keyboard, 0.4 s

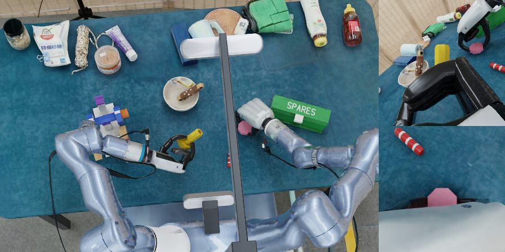R 183 1457 537, -28 94 -20, -58 0 82, 43, tips -8 92 121, -23 125 145, -25 79 89, -39 79 74, -58 82 68. L -1 1352 458, 55 24 80, 68 42 -60, 23, tips 3 97 120, 24 116 143, 24 77 86, 39 75 74, 56 75 66. Camera 1474, 0 94 35, 100 0 0

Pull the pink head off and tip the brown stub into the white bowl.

R> z6 L> x23
